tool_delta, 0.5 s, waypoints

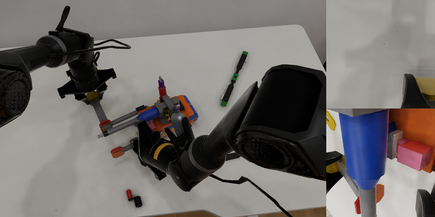R -63 651 289, -51 69 52, 32 71 -62, 12. L -190 658 431, -3 100 6, 90 0 45, 29. Camera 718, 0 86 51, 100 0 0

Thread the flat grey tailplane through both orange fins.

R500500500500500500491 L503500495500506499490
